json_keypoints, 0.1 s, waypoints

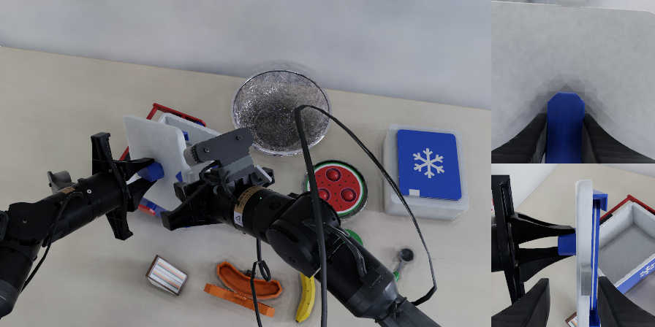R 281 115 344, 42 68 -61, 64 -69 -33, 35. L 323 208 274, 74 -44 -51, 64 24 73, 24. Camera 8 -3 963, 45 7 -89, 16 -99 0
{"right": {"points": [230.6, 33.6, 416.7, 263.1, 133.8, 352.9, 298.2, 95.7, 334.6]}, "left": {"points": [234.0, 261.1, 334.4, 337.0, 213.3, 289.8, 308.7, 202.6, 257.8]}}

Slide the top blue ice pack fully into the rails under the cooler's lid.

{"right": {"points": [232.1, 37.8, 415.9, 265.4, 137.4, 351.7, 299.5, 99.2, 333.3]}, "left": {"points": [233.5, 260.3, 334.6, 329.4, 210.4, 281.5, 316.3, 205.4, 266.6]}}
